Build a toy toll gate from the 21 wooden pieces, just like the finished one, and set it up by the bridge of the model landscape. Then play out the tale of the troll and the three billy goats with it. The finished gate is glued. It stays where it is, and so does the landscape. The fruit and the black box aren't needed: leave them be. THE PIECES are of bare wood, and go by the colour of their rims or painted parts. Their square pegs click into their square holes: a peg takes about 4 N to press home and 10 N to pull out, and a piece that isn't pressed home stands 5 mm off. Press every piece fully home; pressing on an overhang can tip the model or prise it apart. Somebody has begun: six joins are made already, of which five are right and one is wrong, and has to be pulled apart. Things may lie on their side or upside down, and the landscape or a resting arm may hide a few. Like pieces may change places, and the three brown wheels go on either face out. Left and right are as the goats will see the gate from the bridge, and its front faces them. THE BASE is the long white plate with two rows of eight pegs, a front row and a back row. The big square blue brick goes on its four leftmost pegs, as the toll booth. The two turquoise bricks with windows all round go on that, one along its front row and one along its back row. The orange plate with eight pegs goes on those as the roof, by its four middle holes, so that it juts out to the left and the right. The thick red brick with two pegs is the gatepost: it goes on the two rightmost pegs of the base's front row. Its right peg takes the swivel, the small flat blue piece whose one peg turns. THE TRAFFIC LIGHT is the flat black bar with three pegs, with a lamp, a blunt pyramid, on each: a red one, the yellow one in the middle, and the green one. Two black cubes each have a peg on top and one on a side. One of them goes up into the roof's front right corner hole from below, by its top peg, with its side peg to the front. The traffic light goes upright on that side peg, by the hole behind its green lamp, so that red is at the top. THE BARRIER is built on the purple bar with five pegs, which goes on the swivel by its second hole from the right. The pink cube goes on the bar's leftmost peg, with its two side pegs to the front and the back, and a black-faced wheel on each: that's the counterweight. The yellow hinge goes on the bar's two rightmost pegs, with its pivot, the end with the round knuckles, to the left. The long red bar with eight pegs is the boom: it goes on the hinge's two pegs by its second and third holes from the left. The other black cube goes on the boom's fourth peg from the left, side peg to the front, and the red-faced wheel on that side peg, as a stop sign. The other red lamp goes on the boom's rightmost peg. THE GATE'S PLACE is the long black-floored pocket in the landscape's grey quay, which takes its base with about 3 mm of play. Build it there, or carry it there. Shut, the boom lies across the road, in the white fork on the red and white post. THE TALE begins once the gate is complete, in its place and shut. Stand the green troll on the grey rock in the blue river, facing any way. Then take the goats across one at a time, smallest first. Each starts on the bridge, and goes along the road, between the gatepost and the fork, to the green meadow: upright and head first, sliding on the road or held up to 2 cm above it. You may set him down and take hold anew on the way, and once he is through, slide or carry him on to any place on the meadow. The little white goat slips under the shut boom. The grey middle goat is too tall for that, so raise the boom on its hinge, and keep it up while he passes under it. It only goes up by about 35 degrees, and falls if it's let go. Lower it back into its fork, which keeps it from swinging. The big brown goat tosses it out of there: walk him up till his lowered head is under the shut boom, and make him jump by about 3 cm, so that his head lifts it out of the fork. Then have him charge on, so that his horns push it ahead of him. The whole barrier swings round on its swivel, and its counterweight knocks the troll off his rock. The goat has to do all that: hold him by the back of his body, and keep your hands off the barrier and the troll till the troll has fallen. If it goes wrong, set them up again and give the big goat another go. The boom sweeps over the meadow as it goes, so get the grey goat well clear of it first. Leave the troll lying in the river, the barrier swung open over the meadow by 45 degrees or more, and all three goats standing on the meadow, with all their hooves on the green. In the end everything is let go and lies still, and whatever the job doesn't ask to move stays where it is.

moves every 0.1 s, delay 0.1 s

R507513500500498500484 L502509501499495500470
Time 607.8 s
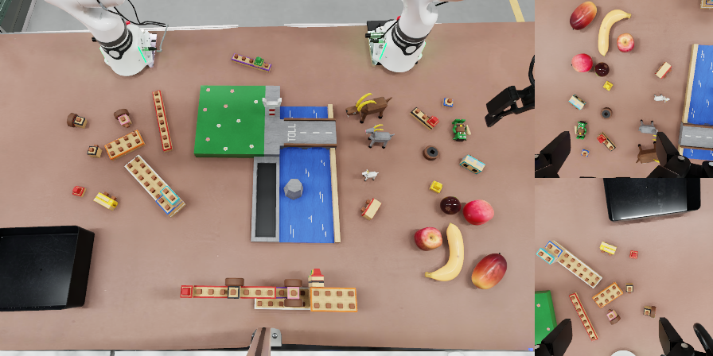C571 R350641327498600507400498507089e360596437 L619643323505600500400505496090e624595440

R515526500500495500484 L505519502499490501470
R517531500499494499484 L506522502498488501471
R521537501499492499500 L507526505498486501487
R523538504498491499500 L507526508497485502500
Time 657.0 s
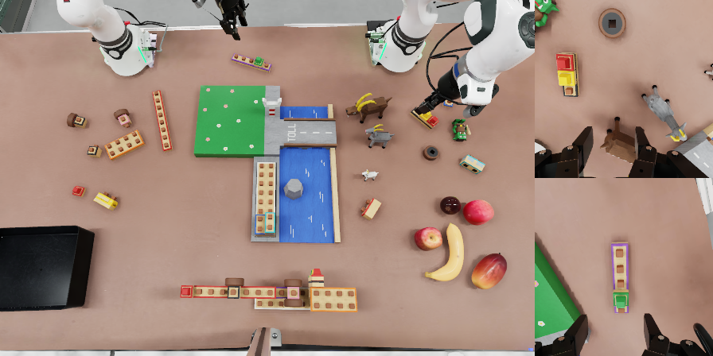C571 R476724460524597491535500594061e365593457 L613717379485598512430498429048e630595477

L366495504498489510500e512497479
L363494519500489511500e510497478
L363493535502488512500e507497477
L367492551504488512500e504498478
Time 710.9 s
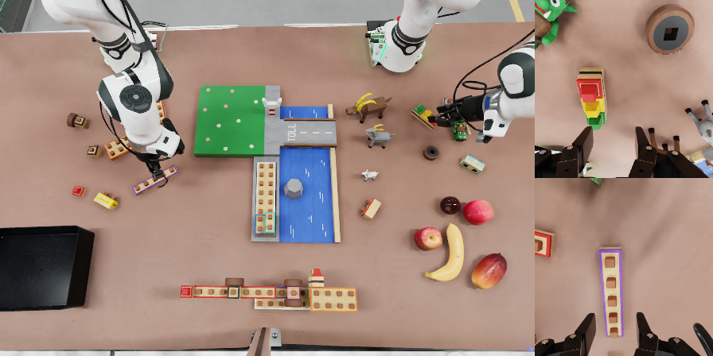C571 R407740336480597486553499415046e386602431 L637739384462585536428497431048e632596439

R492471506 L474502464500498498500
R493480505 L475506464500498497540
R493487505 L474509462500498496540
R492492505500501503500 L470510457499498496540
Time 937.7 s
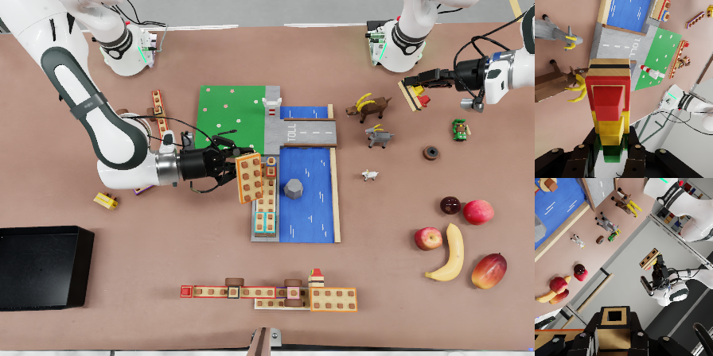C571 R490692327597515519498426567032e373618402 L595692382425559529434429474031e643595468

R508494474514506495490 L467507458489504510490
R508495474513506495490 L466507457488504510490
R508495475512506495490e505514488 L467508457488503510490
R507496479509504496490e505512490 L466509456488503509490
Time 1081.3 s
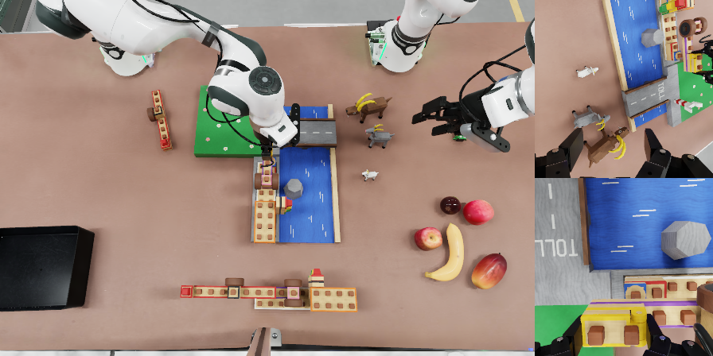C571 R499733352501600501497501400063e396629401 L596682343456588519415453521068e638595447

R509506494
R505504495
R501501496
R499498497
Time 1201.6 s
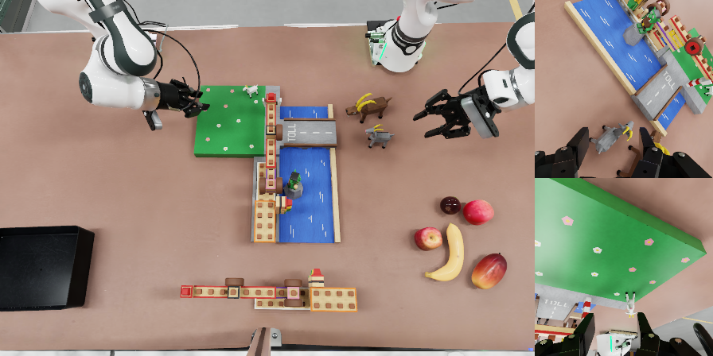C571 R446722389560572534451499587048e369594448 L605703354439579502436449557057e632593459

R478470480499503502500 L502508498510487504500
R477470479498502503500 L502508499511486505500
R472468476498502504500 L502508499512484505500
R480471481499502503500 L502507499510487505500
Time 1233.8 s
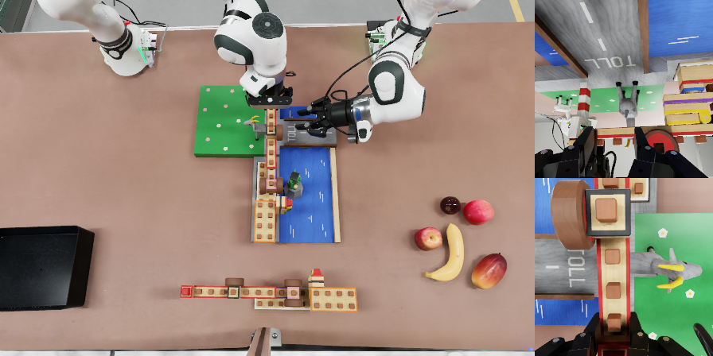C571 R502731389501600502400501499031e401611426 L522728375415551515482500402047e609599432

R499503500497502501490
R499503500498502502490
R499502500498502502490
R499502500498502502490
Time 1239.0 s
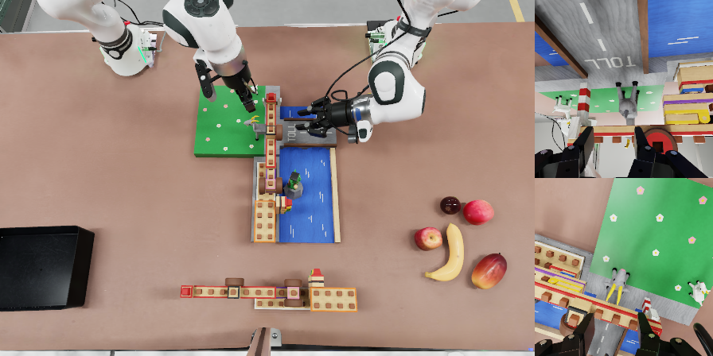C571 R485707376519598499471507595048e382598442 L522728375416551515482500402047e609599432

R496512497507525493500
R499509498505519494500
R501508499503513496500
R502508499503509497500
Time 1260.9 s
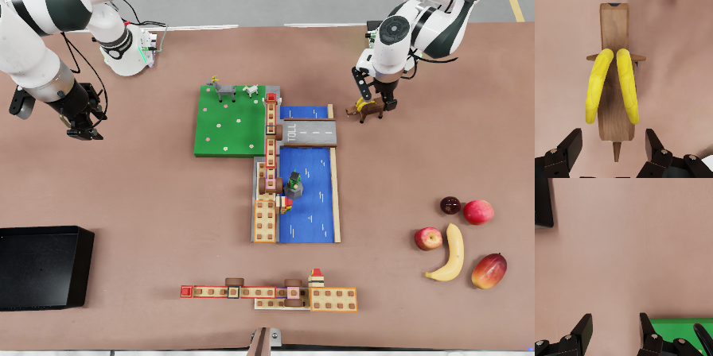C571 R393682344500600500501500600052e360593458 L598742401525597508473499596070e628593468

L504509505
L504509505
L504508505
L504506504
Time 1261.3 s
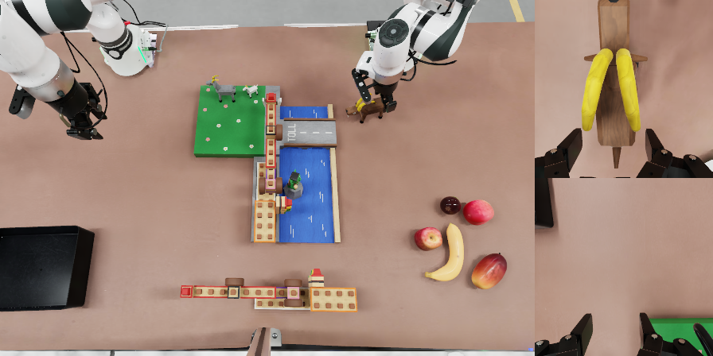C571 R393682344500600500501500600052e360593459 L599744401525597508473499596070e627593466

L503504504
L503502504
L503501504
L503501503
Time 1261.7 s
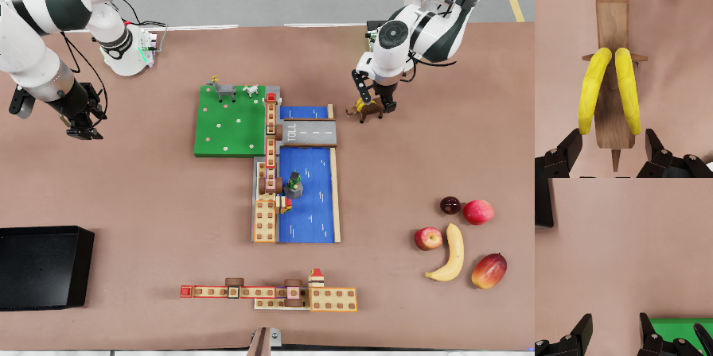C571 R393682344500600500501500600052e360593459 L599745401525597508473499596070e626593465

L502501503
L502500502
L501499502
hold
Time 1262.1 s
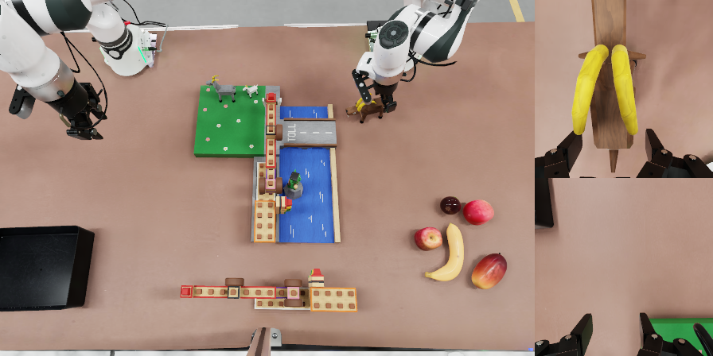C571 R393682344500600500501500600052e360593459 L599746402525597508473499596070e626593465

L500498500
L500498499
L500498500
L500498500
L500498500
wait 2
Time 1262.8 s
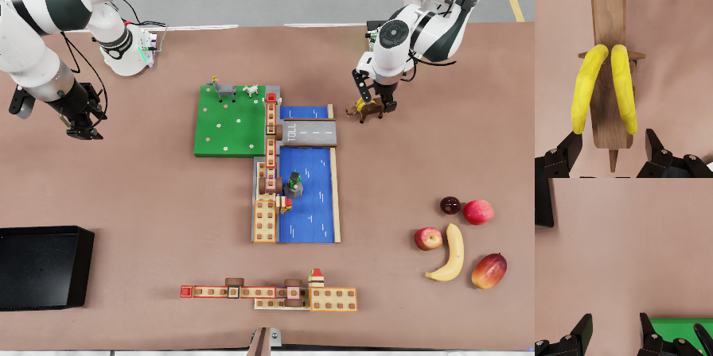C571 R393682344500600500501500600052e360593459 L599746402524597508473499596070e626593465

hold
L501500501500501499460
L501500500501501499460
L501500500501500499460
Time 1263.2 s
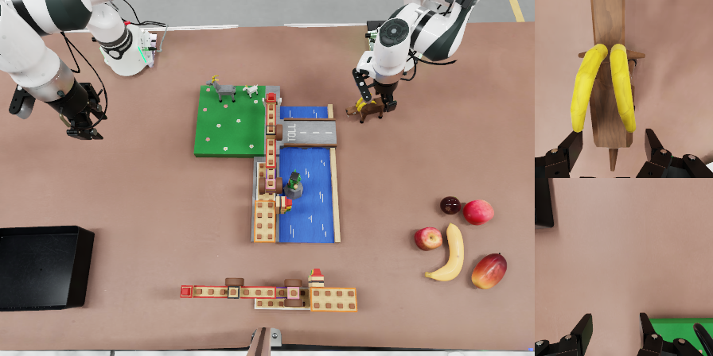C571 R393682344500600500501500600052e360593459 L599746402524597507474500597061e627593466

L501500500501500499460
L501500500501500499460
L501500500501500499460
L501500500501500499460
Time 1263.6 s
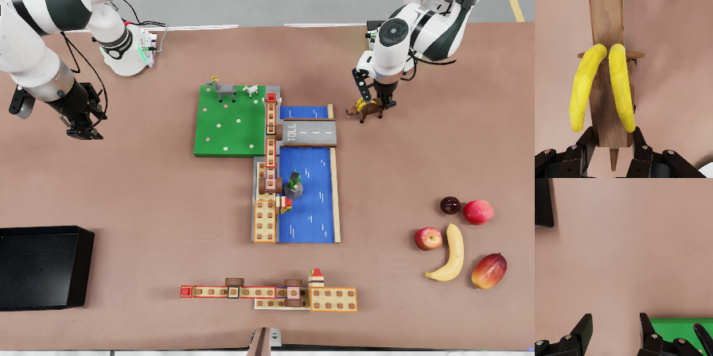C571 R393682344500600500501500600052e360593459 L599746402525597507474500597042e627593466

hold
hold
hold
hold
hold
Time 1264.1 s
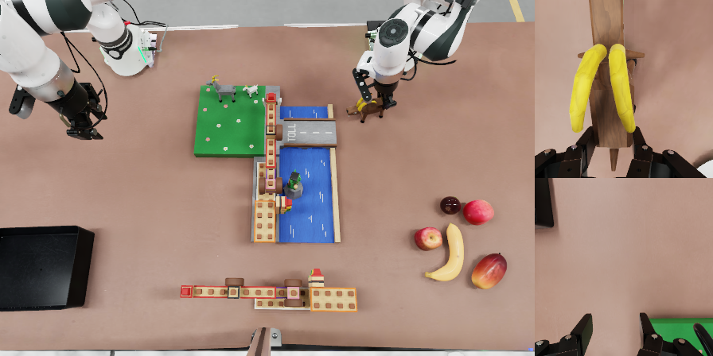C571 R393682344500600500501500600052e360593459 L600745402525596507474499597042e627593466

L498501499
L498501499
L498501499
L498501499
L498501499
L498501499
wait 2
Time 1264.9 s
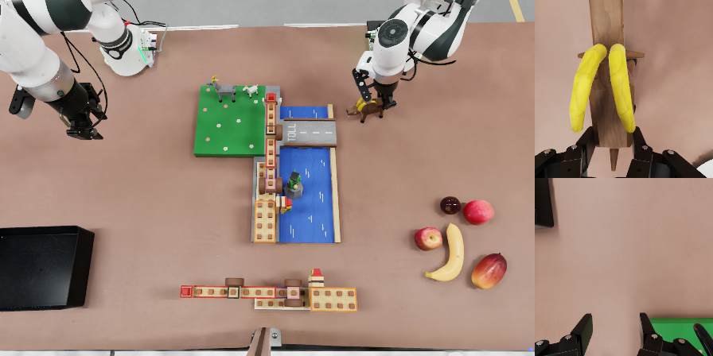C571 R393682344500600500501500600052e360593459 L600745402526596508474499597042e626593466

hold
hold
L500494501
L500487501
L500480501
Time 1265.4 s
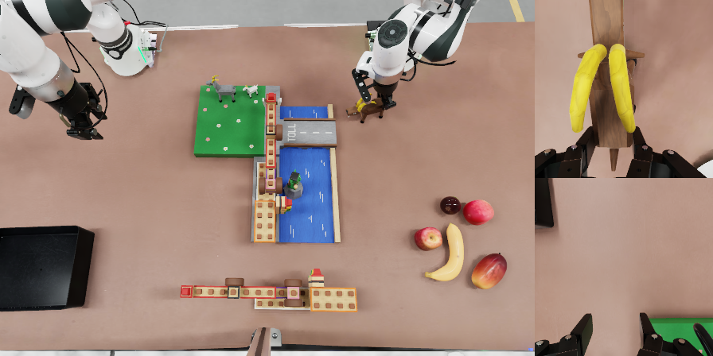C571 R393682344500600500501500600052e360593459 L600745402526596508474499597042e626593466

L499473500
L493469499
L488466499498501503490
L476466496499503504490
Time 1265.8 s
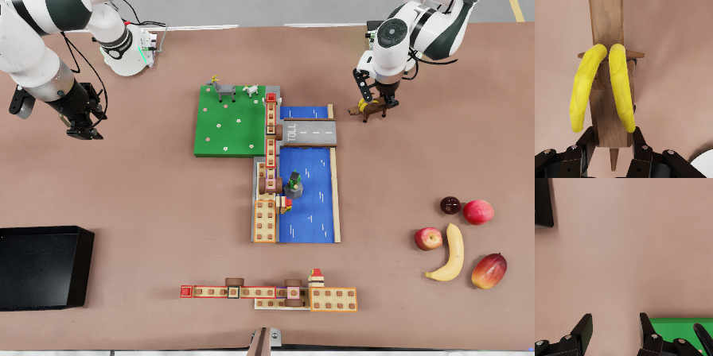C571 R393682344500600500501500600052e360593459 L600741400529595508473500596042e627593468

L465467494499504505490
L466474496500504505490
L461477495501505505490
L458480493502506504490
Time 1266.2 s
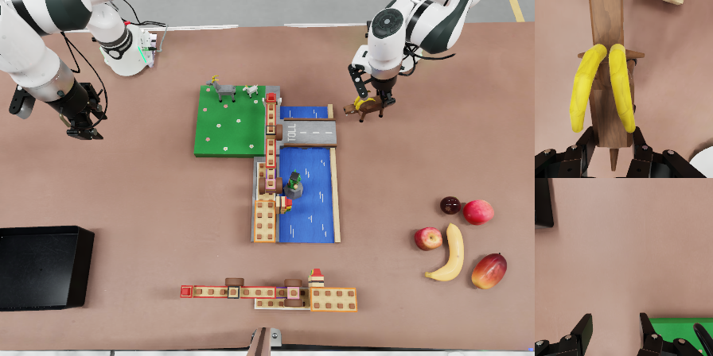C571 R393682344500600500501500600052e360593459 L594733396528596504476503597042e629593470

L453482491503506504490
L461488495504505503490
L459490494505505503490
L457492492505505503490
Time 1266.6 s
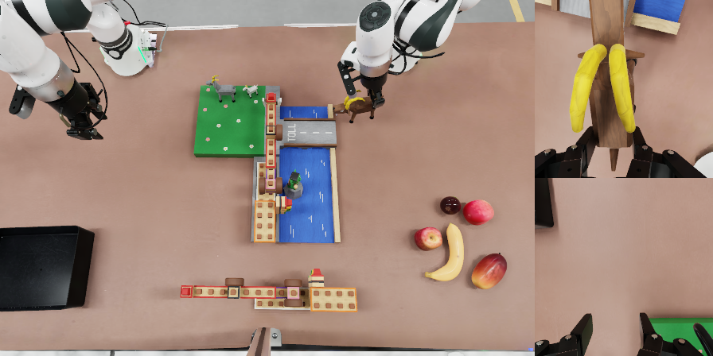C571 R393682344500600500501500600052e360593459 L584728391528596501482504598042e627593468

L451490489505506503490
L460492493505505503490
L458492493505506503490
L457492492504506503490
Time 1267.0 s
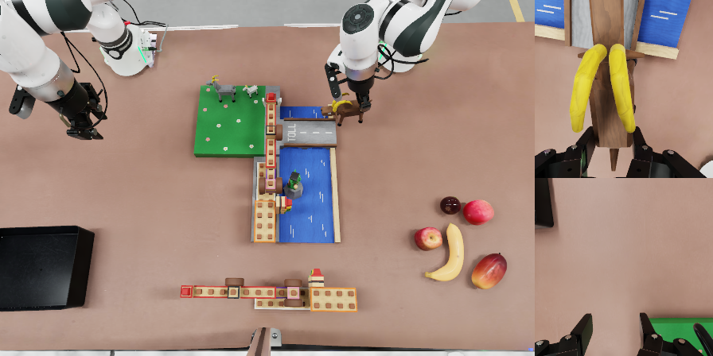C571 R393682344500600500501500600052e360593459 L574726387527596500487504599043e622593461

L453491489504507503490
L462492492504506502490
L461494491504506502490
L460497488504507501490
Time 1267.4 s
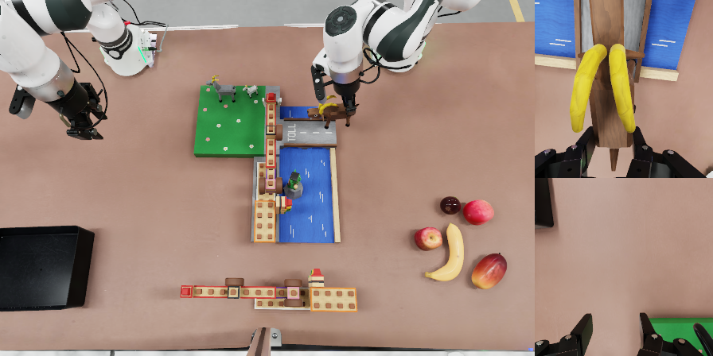C571 R393682344500600500501500600052e360593459 L563725383526596499492503600043e617593454

L458498486503508501490
L461507486503508501490
L467514487503508500490
L475517489502507500490
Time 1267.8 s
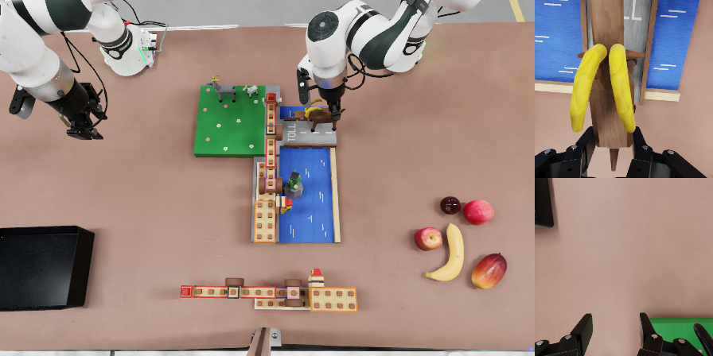C571 R393682344500600500501500600052e360593459 L551726379525597499496502600043e611595447

L484518492501506500490
L489517495501505501490
L494514497500504501490
L496510498500503501490
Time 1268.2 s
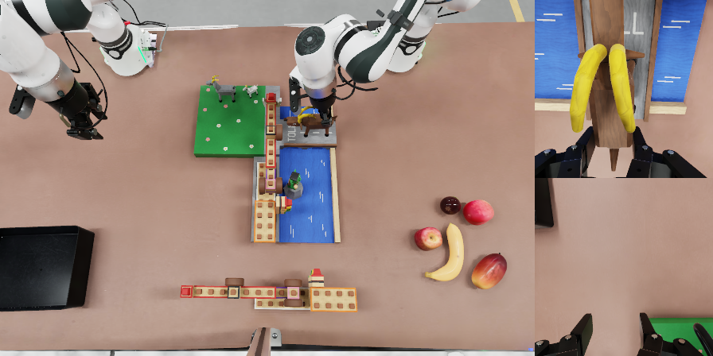C571 R393682344500600500501500600052e360593459 L547732377526596500500500600043e606597440

L497506498499503501490
L497505498499502501490
L497505497
L497506498
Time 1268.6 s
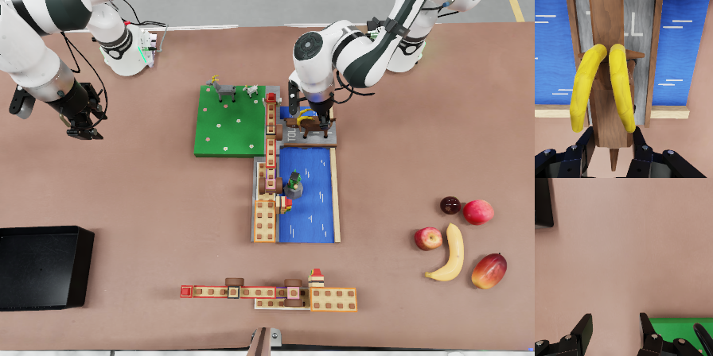C571 R393682344500600500501500600053e360593459 L547736377527596501501499600043e605598438

L498506498
L498503498
L498502498
L498502498
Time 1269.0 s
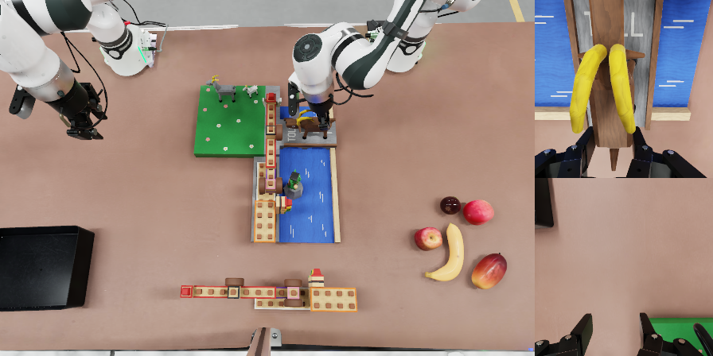C571 R393682344500600500501500600053e360593459 L547737377527596500502499600043e604599437

L498502498
L498502498
L499502499
L499502499
hold
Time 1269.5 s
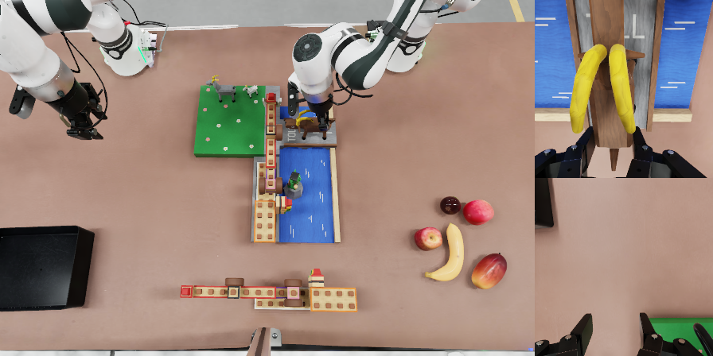C571 R393682344500600500501500600053e360593459 L546737377526597500502500600043e604599437

hold
hold
hold
hold
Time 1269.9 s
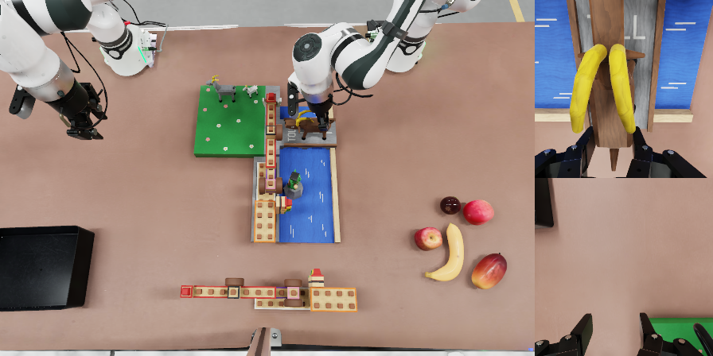C571 R393682344500600500501500600053e360593459 L546737377526597499502500600043e604599437

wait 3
L500501501
L500500501
L500500501500500500530
L500500501500500500530
L500500501500500500530
L502499501500500500522
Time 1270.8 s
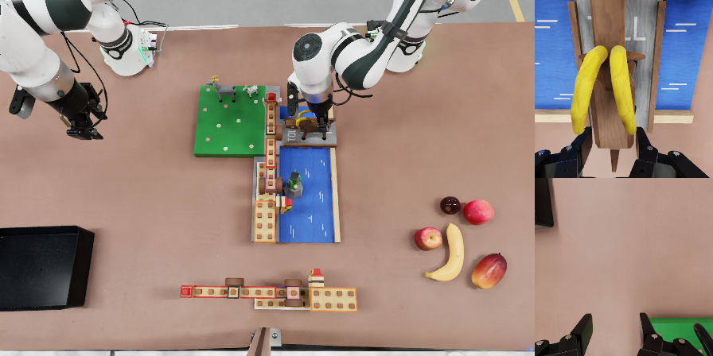C571 R393682344500600500501500600053e360593459 L546737376525597499502500600056e604599437

L503498502500500499511
L503497502
L503497502
L503497502
L503497501
L503497501
L503497501
L502497501
L499485501
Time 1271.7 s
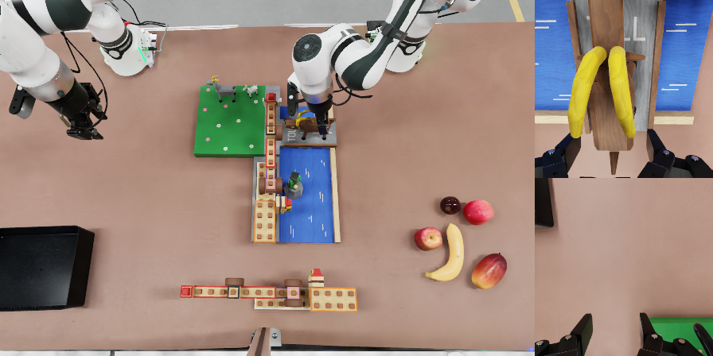C571 R393682344500600500501500600053e360593459 L546738377526597499502500600072e604599437

L495473501
L490462501
L486456501
L484454503
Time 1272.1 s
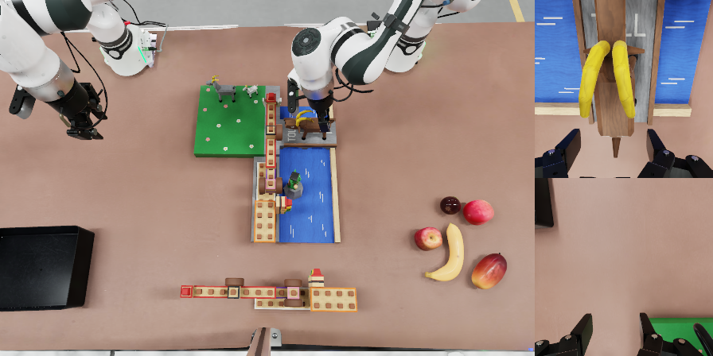C571 R393682344500600500501500600053e360593459 L546731376527596498502502600072e605598439

L484455505503500502500
L488461506504500509500
L492466507505500517500
L503480506506501523500
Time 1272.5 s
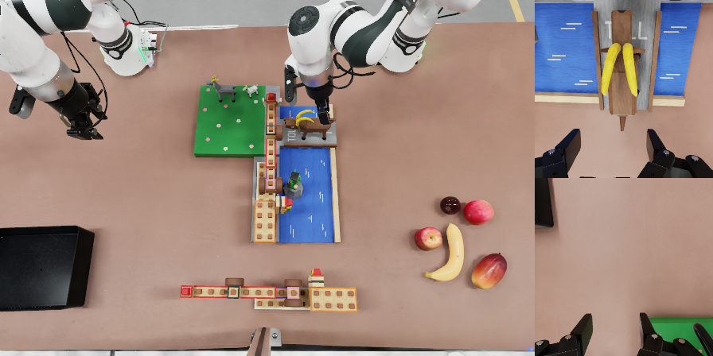C571 R393682344500600500501500600053e360593459 L543718376526597496501504600072e609596445

L515491503504501527500
L522504502503501528500
L523513503502501528500
L514518504501501527500
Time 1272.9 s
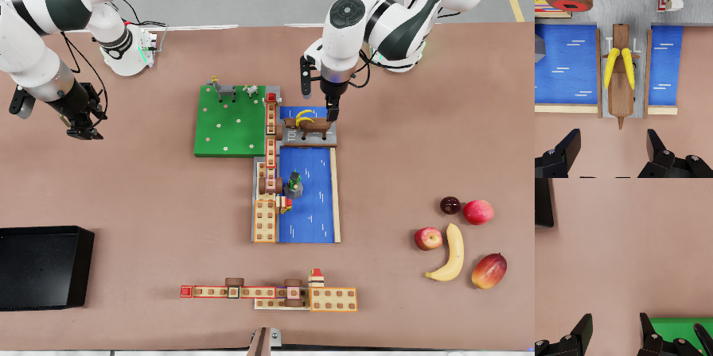C571 R393682344500600500501500600053e360593459 L546715376503600500501500600072e618593453

L505519503500501524500
L499515502500501518500
L494512501500501513500
L490508500500501509500
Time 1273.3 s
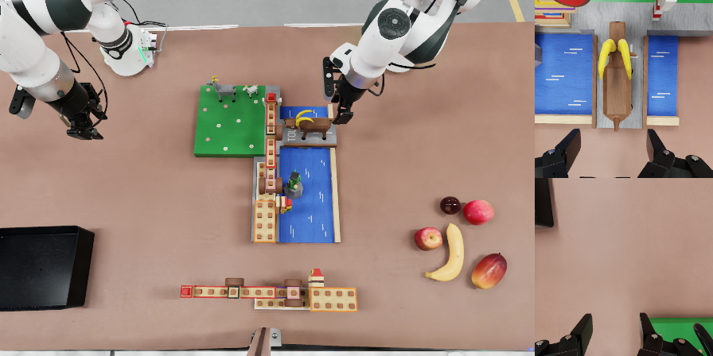C571 R393682344500600500501500600053e360593459 L551722377483599501501499600072e623593458

L488506498499501508500
L488507497499501507500
L490509496500501507500
L491511495500501506500
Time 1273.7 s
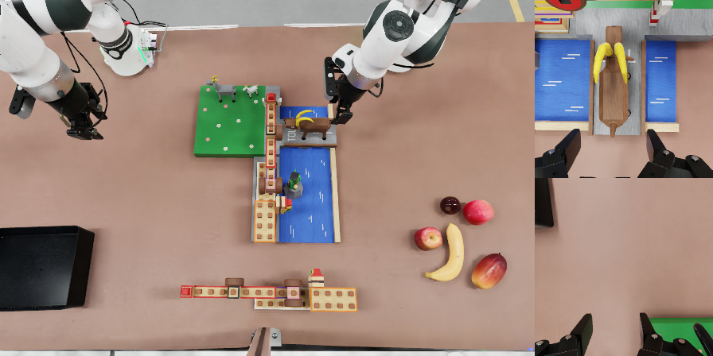C571 R393682344500600500501500600053e360593459 L550723378479598500501500600072e623593457

L491511494500500506500
L492509493500500505500
L492507493500500504500
L493505493500501504500
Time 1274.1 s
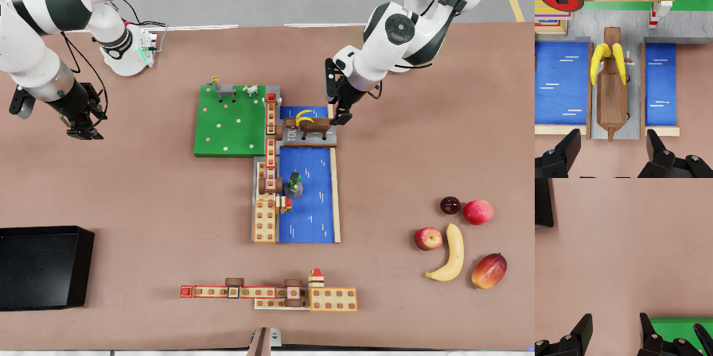C571 R393682344500600500501500600053e360593459 L549725378477597501501499600072e623593456

L493503493500501504500
L492503493500500504500
L492503493499500503500
L493503494
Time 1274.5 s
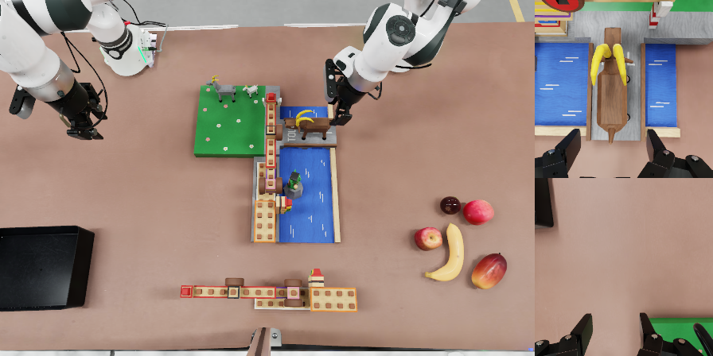C571 R393682344500600500501500600053e360593459 L549726378476597501501500600072e623593456

L495502496
L496501497
L497499498
L498498498
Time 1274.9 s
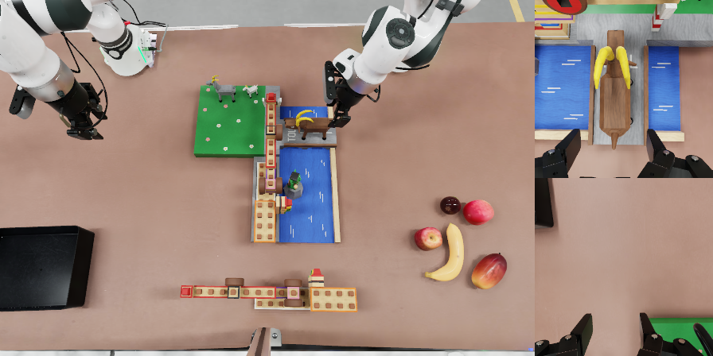C571 R393682344500600500501500600053e360593459 L548727377474597500501500600072e622593454

L499498499
hold
hold
hold
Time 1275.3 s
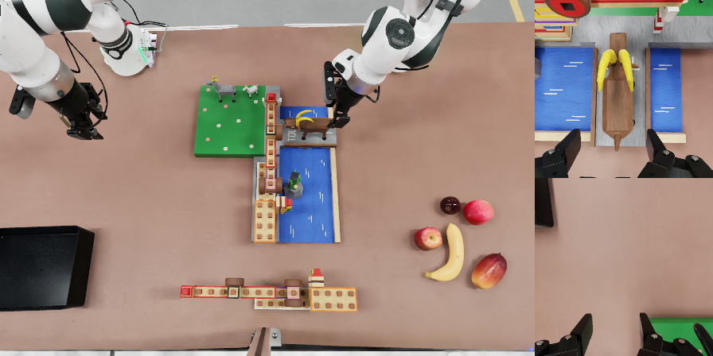C571 R393682344500600500501500600053e360593459 L547726376474597500501500600072e621593454

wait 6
L498509502
L496517502
L494522502
L493524500
L494522499
L494518498
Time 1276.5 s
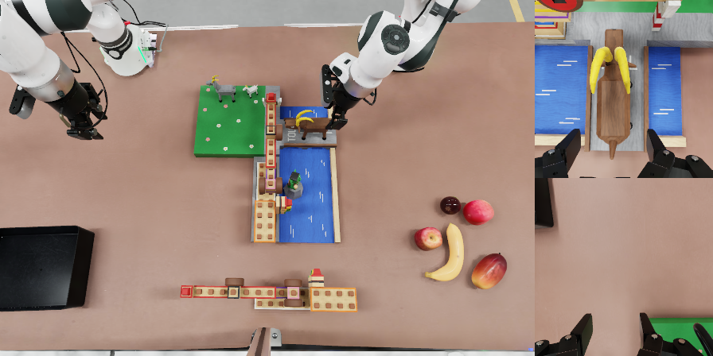C571 R393682344500600500501500600053e360593459 L546731377474597501501499600072e618593451

L495514497
L494511497
L495507497
L494507497
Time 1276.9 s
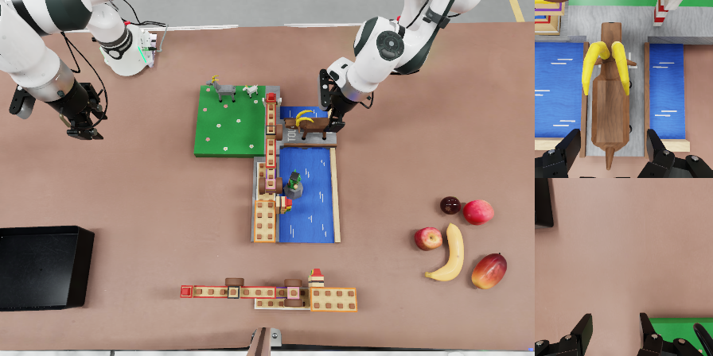C571 R393682344500600500501500600053e360593459 L546736378475597501501499600072e616594448

L494508496
L494508496
L495506496
L496504496
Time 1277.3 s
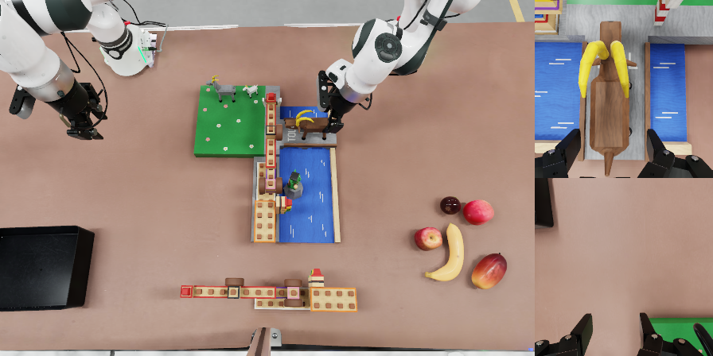C571 R393682344500600500501500600053e360593459 L545737378475597501501499600072e614594447

L496502496
L496501497
L496501497
L497501498
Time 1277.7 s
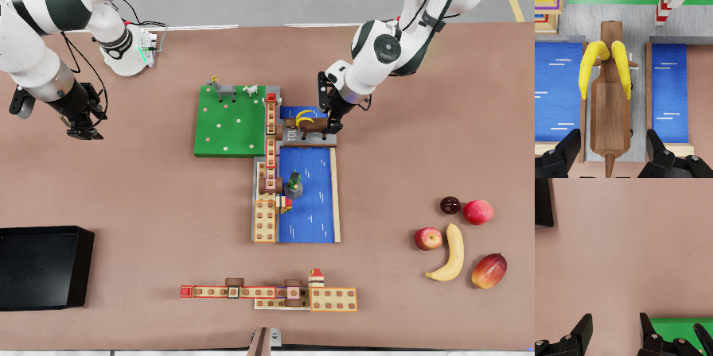C571 R393682344500600500501500600053e360593459 L545738377474597501501499600072e614595446

L498501498
L499501499
hold
hold
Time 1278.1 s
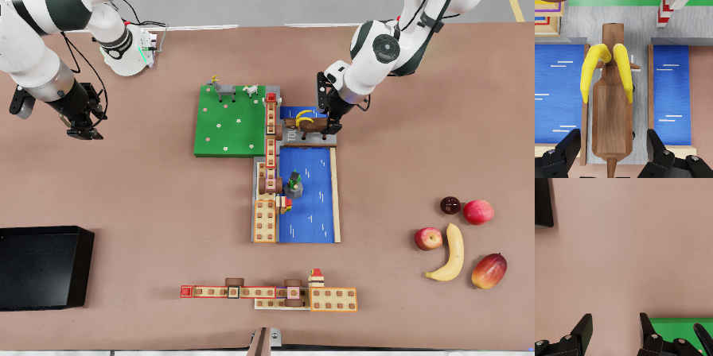C571 R393682344500600500501500600053e360593459 L544738377474597500501500600072e613595446

hold
L500500500501500500460
L500500500501500500460
L501500500501500500460
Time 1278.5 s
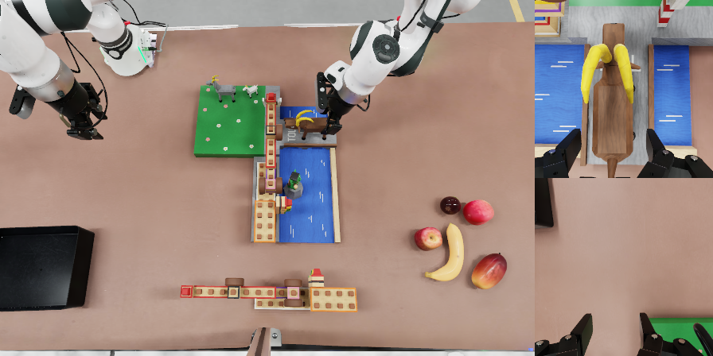C571 R393682344500600500501500600053e360593459 L544738377474597500501500600064e613595445

L501500501501500500460
L501500501501500500460
L501500501501500500460
L501500501501500500460
